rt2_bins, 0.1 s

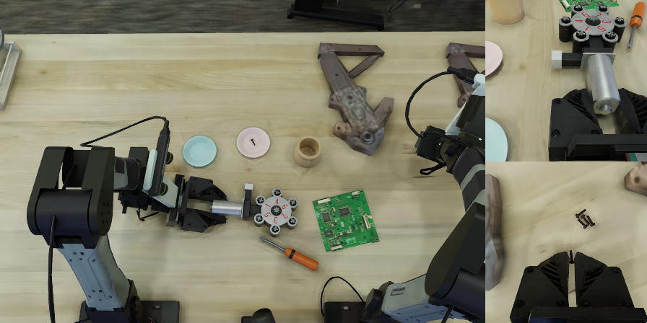R 364 -407 44, 47 -17 -87, -39 -92 -2, 6. L 229 65 14, -8 -95 -30, -100 8 0, 29. Camera -14 7 893, 38 1 -93, 1 -100 -1

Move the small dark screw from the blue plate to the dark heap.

0 128 129 123 128 128 129 255 128 128 128 128 128 128 255
